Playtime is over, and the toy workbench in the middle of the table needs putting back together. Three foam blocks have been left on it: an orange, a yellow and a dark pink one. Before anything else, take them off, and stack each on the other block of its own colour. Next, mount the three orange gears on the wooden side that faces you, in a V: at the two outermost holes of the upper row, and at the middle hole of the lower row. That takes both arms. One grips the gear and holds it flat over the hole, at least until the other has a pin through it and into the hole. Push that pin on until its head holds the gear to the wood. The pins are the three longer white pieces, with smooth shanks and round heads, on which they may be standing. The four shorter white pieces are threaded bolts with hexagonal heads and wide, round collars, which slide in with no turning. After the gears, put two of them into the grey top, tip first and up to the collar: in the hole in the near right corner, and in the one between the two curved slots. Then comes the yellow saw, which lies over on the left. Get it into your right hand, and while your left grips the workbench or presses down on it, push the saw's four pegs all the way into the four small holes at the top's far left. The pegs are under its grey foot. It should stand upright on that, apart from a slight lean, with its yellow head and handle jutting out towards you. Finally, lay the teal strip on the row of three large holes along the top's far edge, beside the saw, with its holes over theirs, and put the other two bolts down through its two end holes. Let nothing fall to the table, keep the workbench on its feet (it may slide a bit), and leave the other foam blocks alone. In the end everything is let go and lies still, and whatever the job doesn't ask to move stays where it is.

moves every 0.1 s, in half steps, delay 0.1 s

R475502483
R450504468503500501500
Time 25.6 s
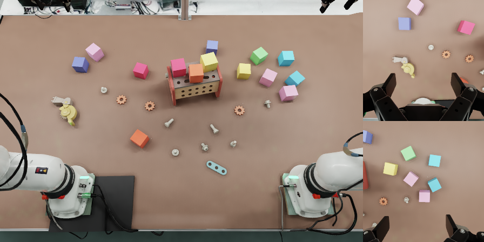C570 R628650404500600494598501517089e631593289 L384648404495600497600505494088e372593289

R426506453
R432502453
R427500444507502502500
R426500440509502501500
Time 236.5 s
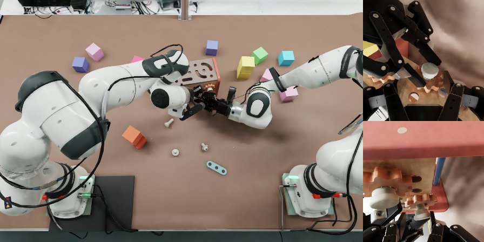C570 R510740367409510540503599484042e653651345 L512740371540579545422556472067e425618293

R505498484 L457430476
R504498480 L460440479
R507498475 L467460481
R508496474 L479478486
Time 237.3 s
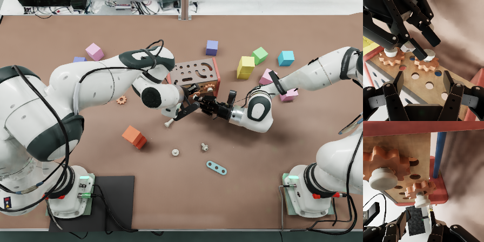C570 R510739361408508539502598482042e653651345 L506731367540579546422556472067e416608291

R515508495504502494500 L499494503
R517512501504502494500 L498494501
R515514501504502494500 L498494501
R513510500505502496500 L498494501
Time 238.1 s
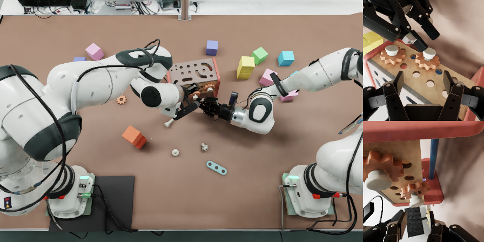C570 R512742361409510540503598482024e654651345 L506729367540579546421555473067e415608291

R503498495505500496476
R503498497506500498492
R503498497
hold
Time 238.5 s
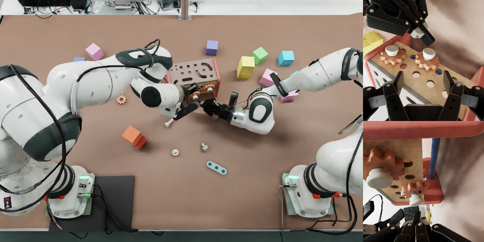C570 R512742360409510540504599484000e654651345 L506729367540579546421555473067e415608291

hold
hold
hold
hold
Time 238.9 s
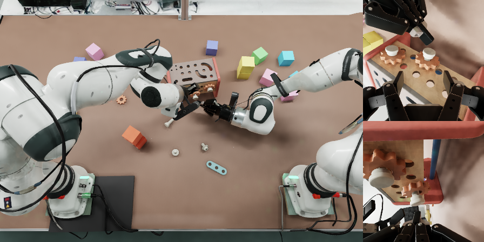C570 R512741361409510541504599485000e654651345 L506729367540579546421555473067e415608291

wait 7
R497500503
R496500506
R494502508
R491502511
R490502514
R488504516
R488504514
R489504512
R489504510
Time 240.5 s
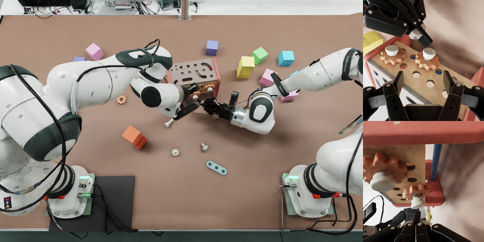C570 R512741362409509541504599485000e655651345 L506729367540579546421555473067e415608291

R486506509
R486506509
R487506511
R487506511
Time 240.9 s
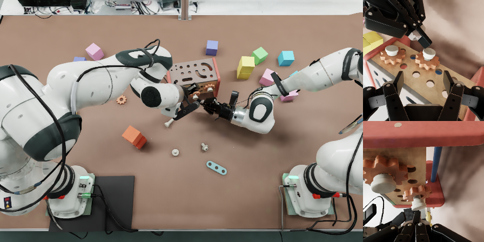C570 R513741363409509541504599486000e655651345 L506729367540579546421555473067e415608291

R486506509
R486506509
R484504509
R484504509
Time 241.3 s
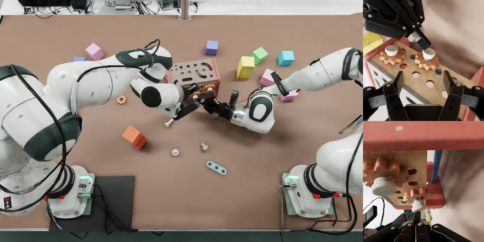C570 R513741363410509542503599486000e655651345 L506730367540579546421555473067e415608291

R484504509
R484504509
R486504509
R486504509496496499500
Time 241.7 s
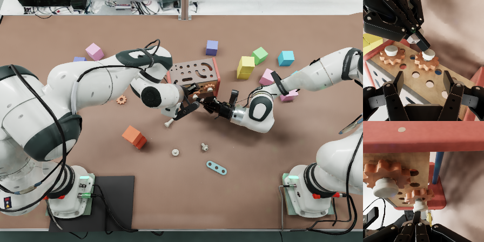C570 R512741364410509542503599486000e654651345 L506730367540579546421555473067e415608291

R486504509496496499500
R486504509495496497500
R486502509496496499500
R487502511494496500500
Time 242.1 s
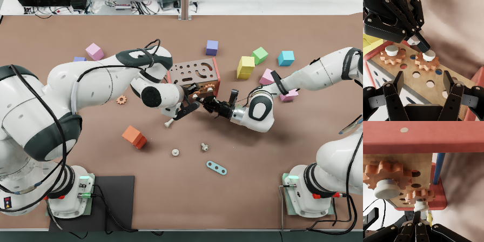C570 R512740365410509542503599487000e654651345 L506730367540579546421555473067e415608291

R489502510494498500500
R489504510493498498500
R489504510493498498500
R489504512493498498500
R490502514493498498500
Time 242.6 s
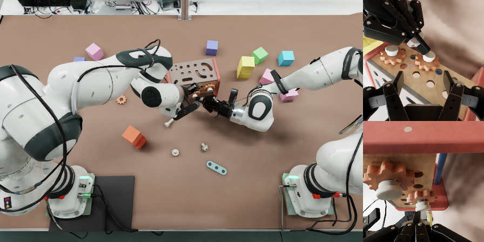C570 R511739365409508542503599487000e654651345 L506730367540579546421555473067e415608291

R491504511493498498500
R491504511493498498500
R492506509493498498500
R492506509493498498500
R492506509493498498500
R492506509493498498500
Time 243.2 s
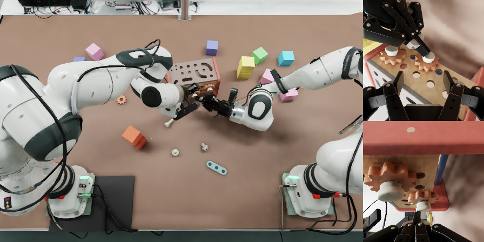C570 R511739365409508541503599487000e654651345 L506730367540579546421555473067e415608291

R492506509493498498500
R494504506
R494504502
R496502499
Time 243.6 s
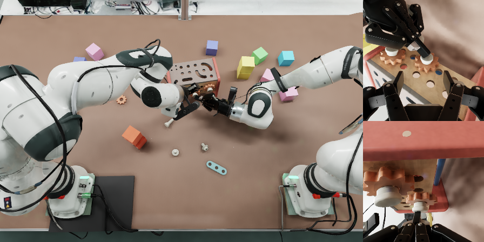C570 R510740366409510540504599484000e654651345 L506730367540579546421555473067e415608291

hold
hold
hold
R505502503
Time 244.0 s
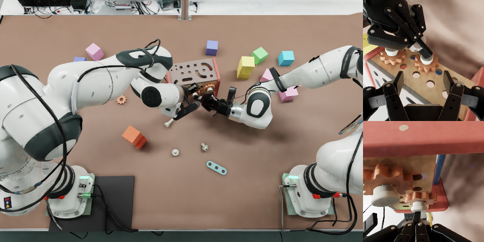C570 R510740366409510540504599484000e653651345 L506730367540579546421555473067e415608291

R505502503
R504502501
R504502501
R504502501
R504502501
R504502501
R504502501
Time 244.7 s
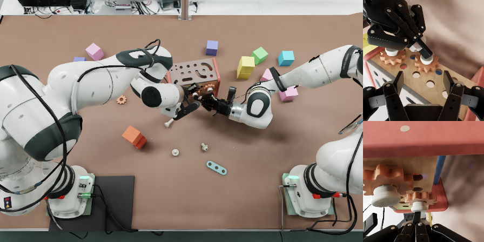C570 R510740366409511540504599484000e653650345 L506730367540579546421555473067e415608291

R504500501
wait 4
R505494482 L489476487
R507492464 L479452473501498502500
R507490458 L473444469
R492480437499490504500 L444434470501496510500
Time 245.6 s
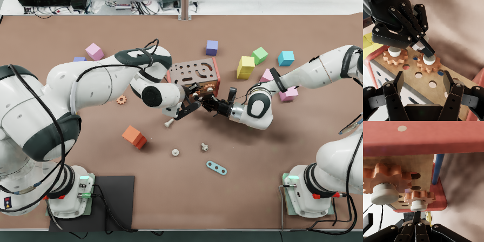C570 R510740364409511540504598483000e653650345 L507727366540579546422556472067e412606290

R477472423498478507500 L417430477501492515500
R466462414497470509500 L401430480500492519500
R460458408495464512500 L386436485500490521500
R459458406495460510500 L380442486501490523500
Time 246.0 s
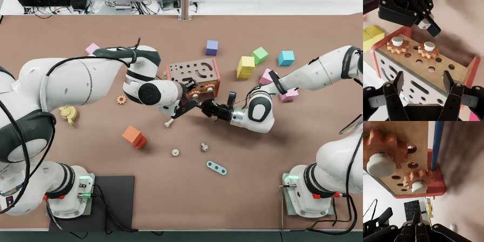C570 R508738355405509531503598480000e652649345 L499718366534581548420552469067e402600288

R461462405494460508500 L379450489501488523500
R468470426498468507500 L403464487500492519500
R470472426497468505500 L403474487500492519483
R470476421495466504500 L398484491499492521483
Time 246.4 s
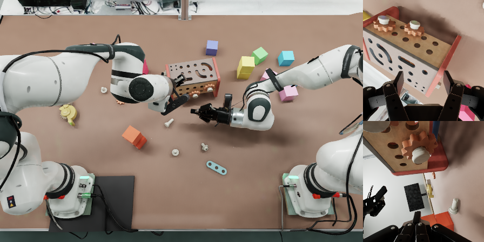C570 R505735345402508518504597477000e652648345 L487713368525583550418546465067e391595285

R470474413492462502500 L389486496500490525484
R473476429497470503500 L410488494500492521500
R476478432496470501500 L405490493500492519500
R477482430496468499500 L401496494500490521500
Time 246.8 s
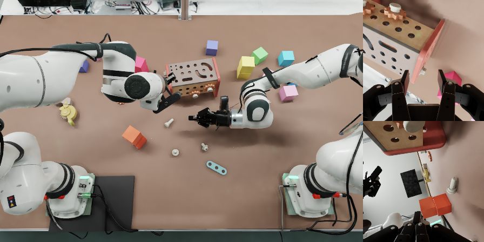C570 R502733335400508502507596473000e650648345 L474712369513584552416538460050e384593283

R480482425495464497500 L388502498501490523500
R480482439497470499500 L408500496502492518500
R483484442497470497500 L405502497502494520500
R485486442498468492500 L399502501505494522500
